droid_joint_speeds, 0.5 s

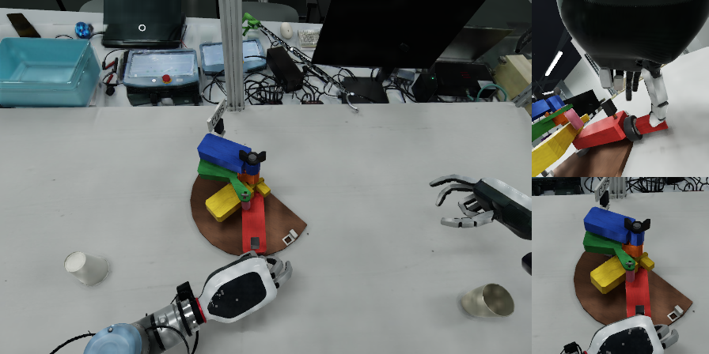R joints 40 -116 127 -192 -67 -37, 459 -506 226, 16 97 -19, 95 -20 -24, 100, tips -27 81 201, -24 195 199, -52 159 185, -19 106 114, -62 116 85. L joints -8 -120 -103 4 71 162, 350 -74 74, 4 -46 -89, -29 84 -45, 105, tips -64 -76 185, -59 -196 189, -84 -159 173, -37 -102 119, -80 -117 77. Camera 186 -29 844, 50 -7 -86, -6 -100 5

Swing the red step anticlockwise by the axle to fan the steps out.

[0.00, 0.00, 0.00, 0.00, 0.00, 0.00, 0.00, 0.000, 0.000, 0.000, 0.000, 0.000, 0.000, 0.000, 0.000, 0.000, 0.000, 0.000, 0.000, 0.000, 0.000, 0.000, 0.01, -0.13, 0.09, 0.03, -0.01, 0.01, 0.00, 0.000, 0.000, 0.000, 0.000, 0.000, 0.000, 0.000, 0.000, 0.000, 0.000, 0.000, 0.000, 0.000, 0.000, 0.000]
